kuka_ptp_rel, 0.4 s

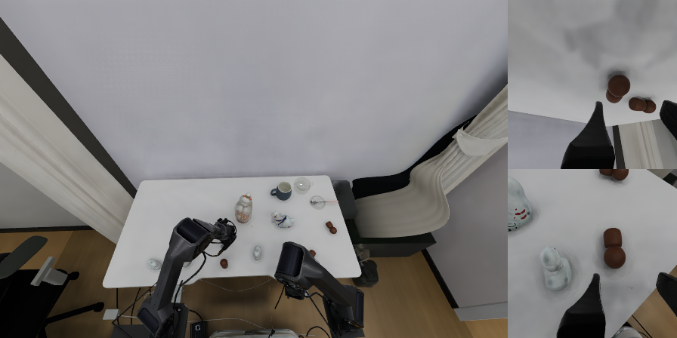R joints 66 133 -21 87 -40 27, 177 -244 65, 51 -43 -74, -65 -76 0, 65. L joints -35 133 -61 69 41 36, 360 196 74, 41 44 -80, -73 68 0, 66. Camera -54 11 1057, 63 -3 -78, -5 -100 1

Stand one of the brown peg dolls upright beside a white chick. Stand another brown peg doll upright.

R: PTP_REL {A1 -0.24, A2 -0.09, A3 0.05, A4 -0.19, A5 -0.01, A6 -0.15}
R: GRIP(65.8)
L: PTP_REL {A1 0.04, A2 -0.14, A3 0.21, A4 0.12, A5 -0.06, A6 -0.12}
L: GRIP(66.3)
